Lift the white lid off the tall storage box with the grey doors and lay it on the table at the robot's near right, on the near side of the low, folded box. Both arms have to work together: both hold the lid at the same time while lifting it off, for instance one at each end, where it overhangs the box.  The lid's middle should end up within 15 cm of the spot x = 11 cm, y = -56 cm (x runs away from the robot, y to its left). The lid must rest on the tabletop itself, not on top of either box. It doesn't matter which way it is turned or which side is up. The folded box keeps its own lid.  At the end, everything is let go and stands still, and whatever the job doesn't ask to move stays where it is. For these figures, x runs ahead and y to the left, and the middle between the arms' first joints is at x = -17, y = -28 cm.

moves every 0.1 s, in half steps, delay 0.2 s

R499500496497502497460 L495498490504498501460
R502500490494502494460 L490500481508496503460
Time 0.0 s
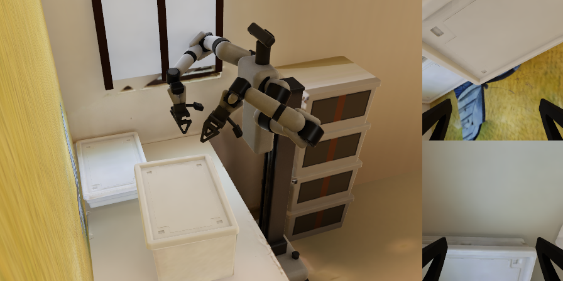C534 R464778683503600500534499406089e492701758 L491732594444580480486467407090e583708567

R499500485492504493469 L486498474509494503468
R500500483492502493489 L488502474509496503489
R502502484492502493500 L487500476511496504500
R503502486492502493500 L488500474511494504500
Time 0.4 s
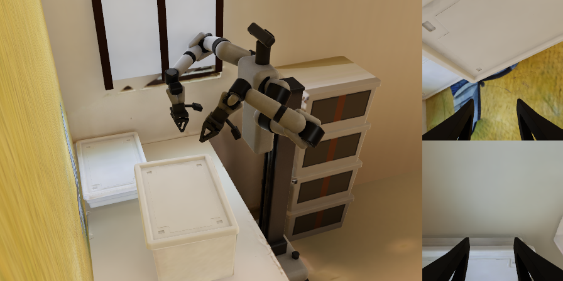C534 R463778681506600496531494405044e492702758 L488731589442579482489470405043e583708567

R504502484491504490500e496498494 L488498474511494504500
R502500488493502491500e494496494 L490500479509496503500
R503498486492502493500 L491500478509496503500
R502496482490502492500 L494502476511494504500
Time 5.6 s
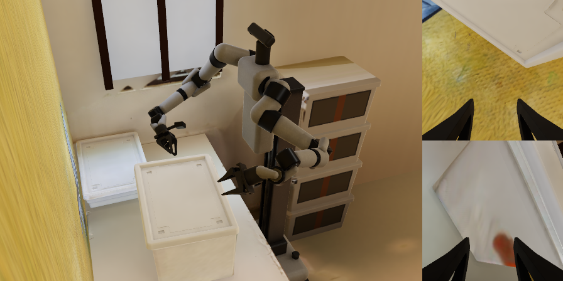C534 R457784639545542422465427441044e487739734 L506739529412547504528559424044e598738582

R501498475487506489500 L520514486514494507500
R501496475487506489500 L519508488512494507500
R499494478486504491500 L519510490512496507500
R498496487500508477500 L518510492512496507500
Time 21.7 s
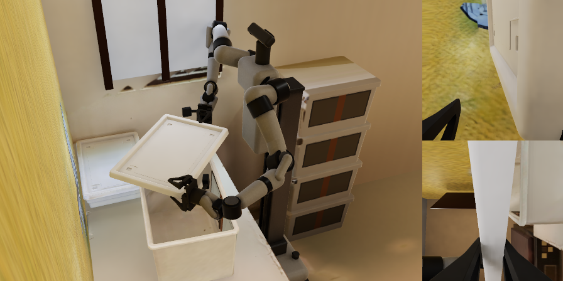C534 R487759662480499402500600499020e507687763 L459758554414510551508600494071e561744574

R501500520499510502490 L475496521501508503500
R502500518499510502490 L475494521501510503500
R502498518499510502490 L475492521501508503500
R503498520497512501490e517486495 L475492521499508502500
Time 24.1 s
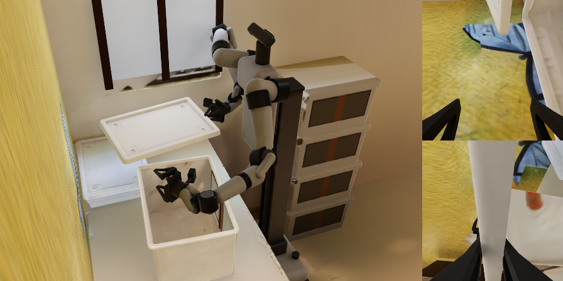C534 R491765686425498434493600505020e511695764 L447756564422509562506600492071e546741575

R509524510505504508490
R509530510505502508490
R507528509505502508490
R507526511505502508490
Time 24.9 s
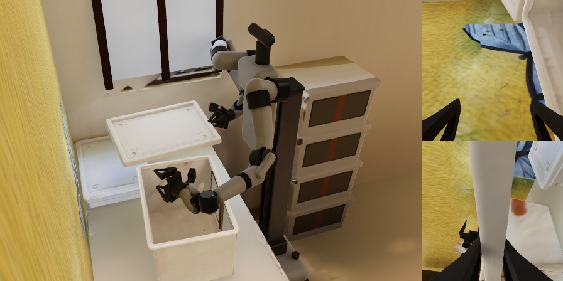C534 R495775689421499439490599511020e511710764 L447756564422509562506600493071e546741575

R511526510504500508490e523534508
R519526511505500504490
R524532515506502500490
R512530513504502506490
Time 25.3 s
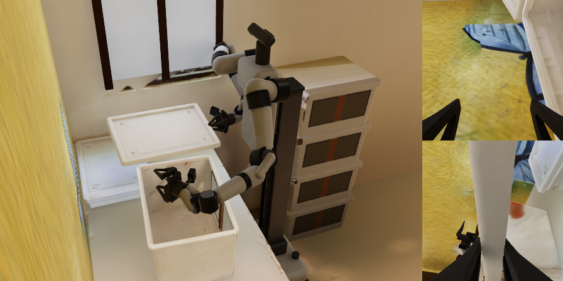C534 R497780689419498441489599512020e513717764 L447756564422509562506600493071e546741575

R509524510503500510490
R511524510504500508490
R511524510504500506490e529524508
R513524511502502505490e535524510
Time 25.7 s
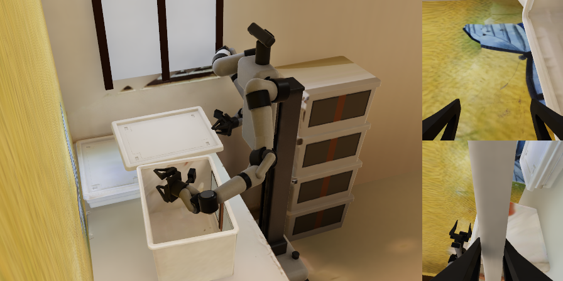C534 R499786690418498443488598513020e516722764 L447756564422509562506600493071e546741575

R526522510
R536526513
R523524513501500504490
R517518511498500506490
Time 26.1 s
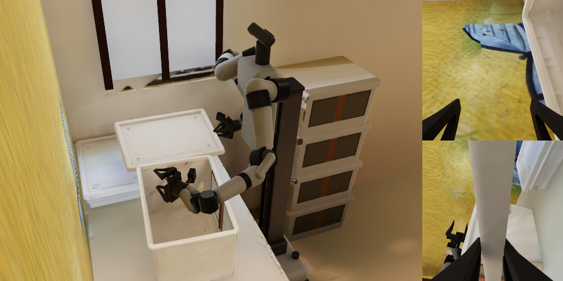C534 R503791692417499444489598515020e521727765 L447756564422509562506600493071e546741575

R521518508e534518506
R524522511e538516507
R528522510499500502490
R536524511
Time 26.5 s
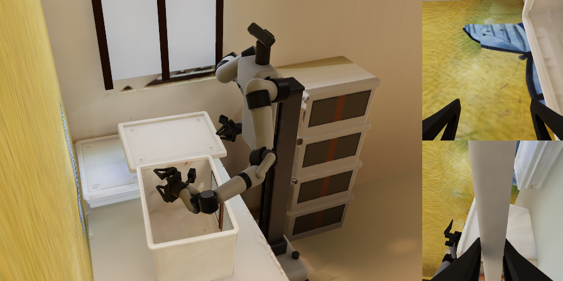C534 R504795692416495446485598513020e526731765 L447756564422509562506600493071e546741575

R526520511
R522516510499498504490
R524518509
R526520511
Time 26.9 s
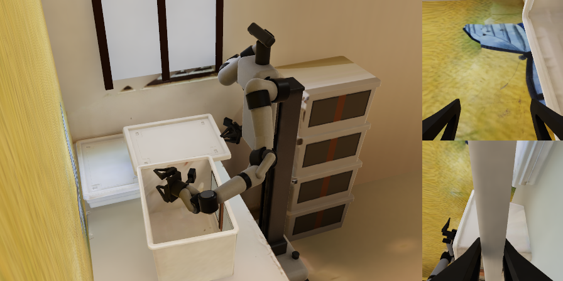C534 R510799694415497447488599513020e531733765 L447756564422509562506600493071e546741575

R526520511499498504490
R524518511e532510501
R520514509499500504490e529508502
R526514510
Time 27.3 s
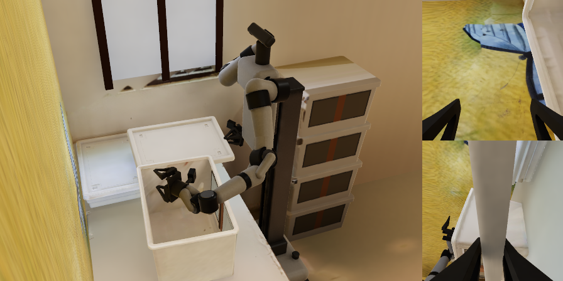C534 R514803695415496447488599512020e535736764 L447756564422509562506600493071e546741575

R532516512498498499490
R531518514
R526518516499496502490
R524518515
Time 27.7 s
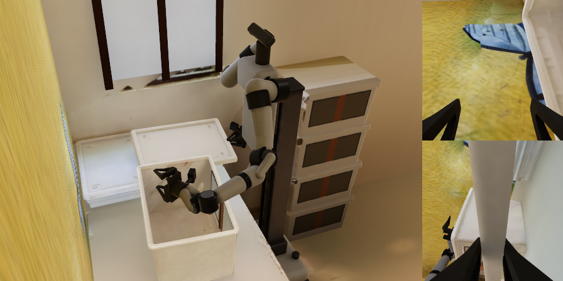C534 R519806696415497448490599510020e539737764 L447756564422509562506600493071e546741575

R524516515
R524516515499498502490
R526514516
R527514518
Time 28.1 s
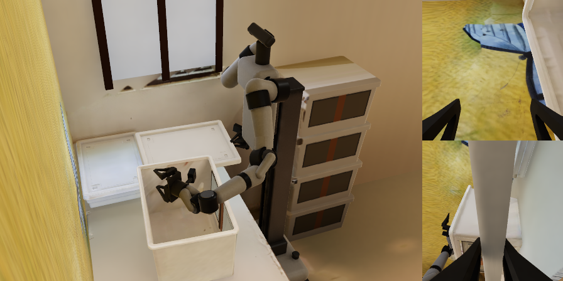C534 R523810698415496448490599509020e542739763 L447756564422509562506600493071e546741575

R527514518499498502490
R527514518
R525516518500498500490
R525518520
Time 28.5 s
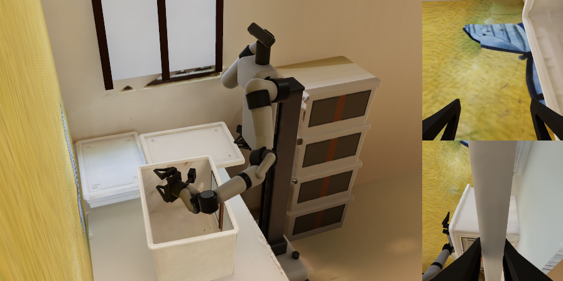C534 R527813700415497448491599508020e545740762 L447756564422509562506600493071e546741575

R525518520499498502490
R523518519499498502490
R523516519
R518520519498498499490e522502497
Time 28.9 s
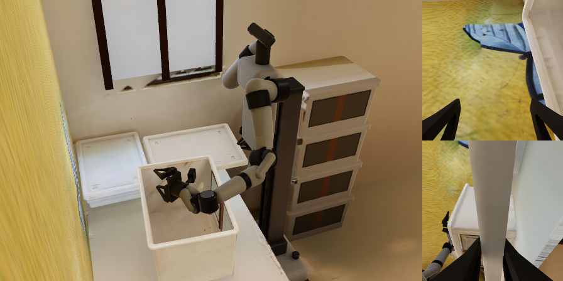C534 R531816702415497448492599507020e548742761 L447756564422509562506600493071e546741575

R515524518e523504496
R515528516501496498490
R516528514
R511526517500496500490
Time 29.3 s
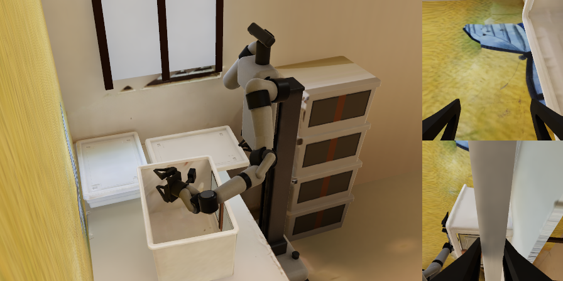C534 R534821704415497448494600505020e551743760 L447756564422509562506600493071e546741575

R505526515498498499490
R502526513
R500528513499498502490
R497526514
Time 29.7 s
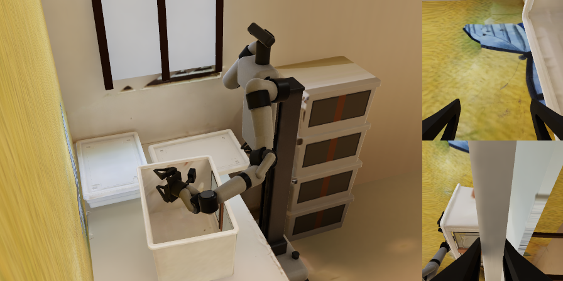C534 R536826706415500448498600503020e553745757 L447756564422509562506600493071e546741575

R499522515499496502490
R500514513
R498512510499498502490e512504496
R497514509e513504494
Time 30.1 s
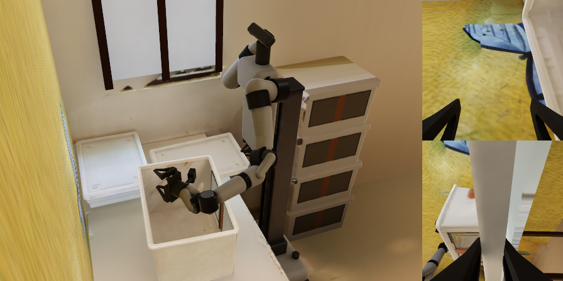C534 R536831707415500447499600502020e555748755 L447756564422509562506600493071e546741575

R502518511
R509518510
R502516511502498501490
R496514511502498501490
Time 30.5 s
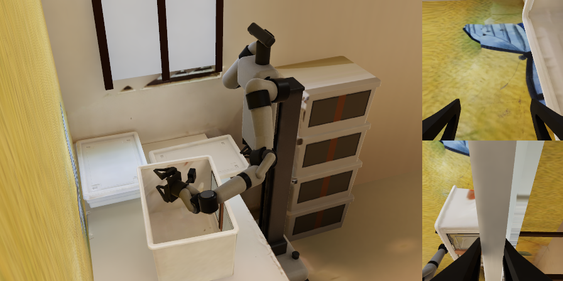C534 R536834707415500448499600501020e556749753 L447756564422509562506600493071e546741575

R496512511
R498510512
R500510513
R501512515502498501490
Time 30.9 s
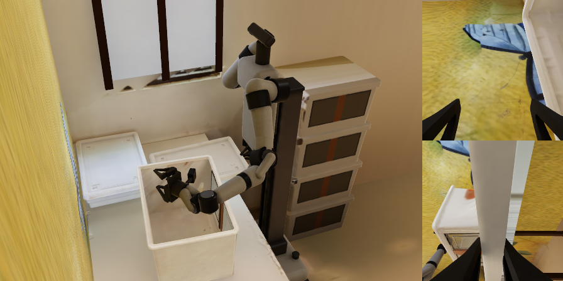C534 R535836706415500448499600500020e557751752 L447756564422509562506600493071e546741575

R501514515
R501514515
R501514515
R501514515503498499490
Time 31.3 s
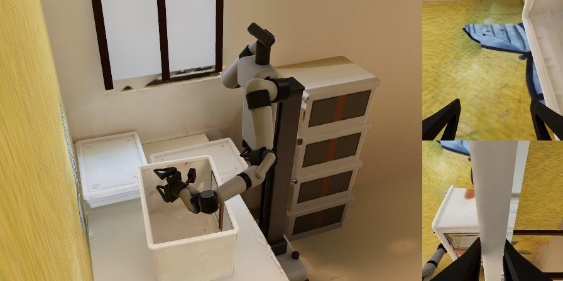C534 R535838706415499447499600500020e557752750 L447756564422509562506600493071e546741575

R503514516
R503514516e510502495
R503514516e513502494
R507512515
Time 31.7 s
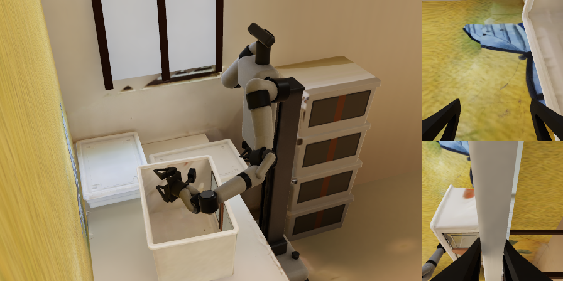C534 R535840706415499447499600499020e557753749 L447756564422509562506600493071e546741575

R512508513
R512506515
R509504516
R509504516
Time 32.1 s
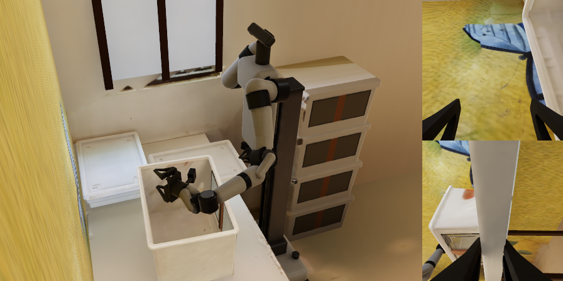C534 R534841706415498447499600499020e558754748 L447756564422509562506600493071e546741575

R509504516
R508504514
R505502508
R502502507
R500500506
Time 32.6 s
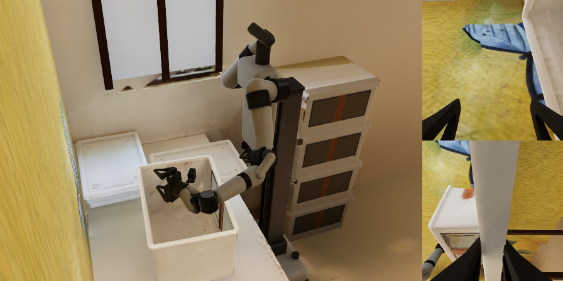C534 R535841707415499447499600500020e559754748 L447756564422509562506600493071e546741575

R501500504
hold
hold
hold
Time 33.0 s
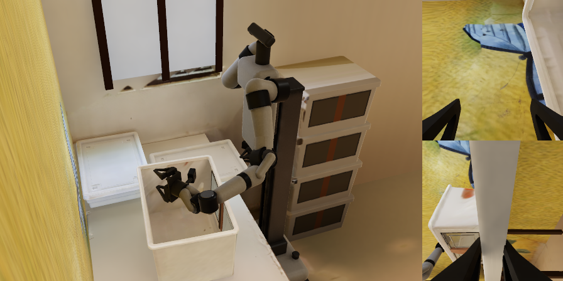C534 R535841708416499447499600500020e559754748 L447756564422509562506600493071e546741575

R498500499498502499539
R500502500498502499539
R500502500500500500534
R500500500500500500513
hold
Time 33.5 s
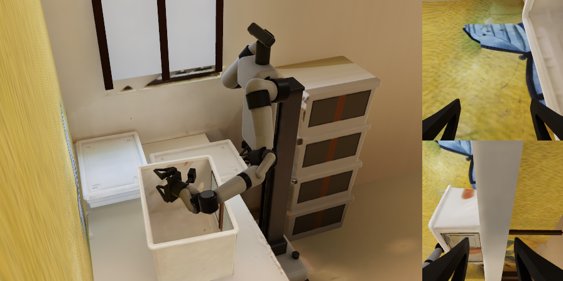C534 R535841708415499447499600500056e559754748 L447756564422509562506600493071e546741575

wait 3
R506500502501500496500
R511500506
R516502508502500494500
R518502509502500494500
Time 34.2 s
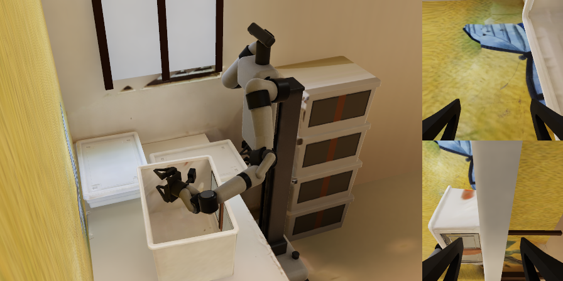C534 R535841709415500447500600500057e559753749 L447756564422509562506600493071e546741575

R518502509502500494500
R515500505502500494500
R514500503502498494500
R512500502
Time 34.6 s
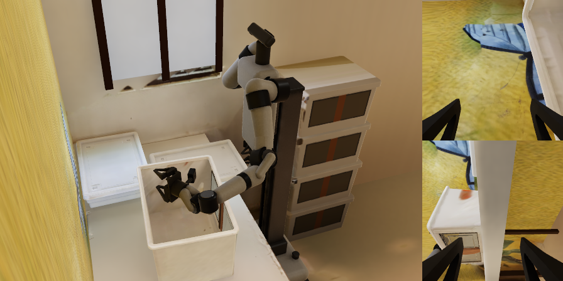C534 R538841710415503448502600501057e559752750 L447756564422509562506600493071e546741575

R511500506503500497500
R513500505504500495500
R515500505504500495500
R513500505
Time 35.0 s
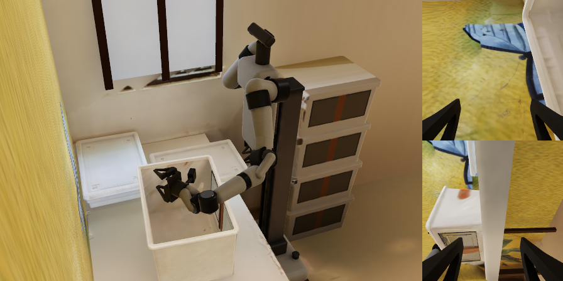C534 R539841711415505447504600503057e559752750 L447756564422509562506600493071e546741575

R513500505503500497500
R511500506504500495500
R512500507502500494500
R513498505
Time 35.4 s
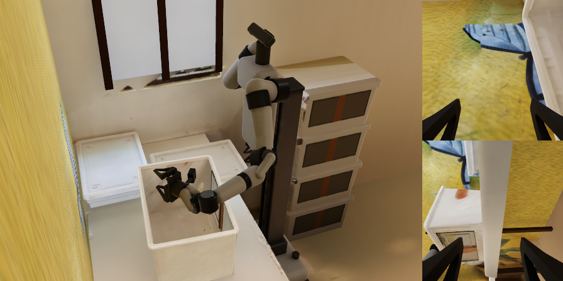C534 R541841712415508448506600504057e560751751 L447756564422509562506600493071e546741575

R510500502
R506500500
hold
hold
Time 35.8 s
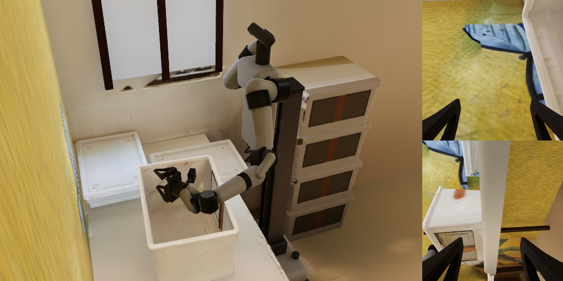C534 R542841713415509448508600505057e560750752 L447756564422509562506600493071e546741575

R504500499
R504500499
hold
hold
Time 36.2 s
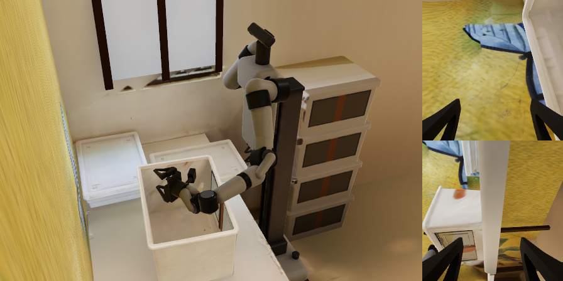C534 R542841713415509448508600505057e560750752 L447756564422509562506600493071e546741575

hold
hold
hold
hold
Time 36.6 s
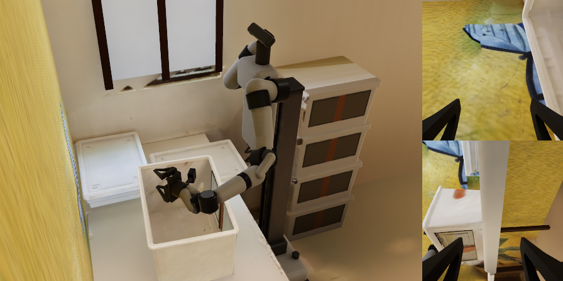C534 R542841713415509448508600505057e560750752 L447756564422509562506600493071e546741575

hold
hold
hold
hold
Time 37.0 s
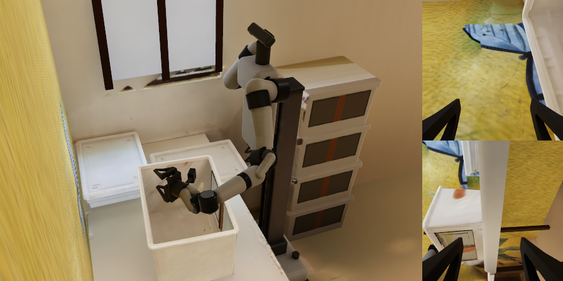C534 R542841713415509448508600505057e560750752 L447756564422509562506600493071e546741575

done
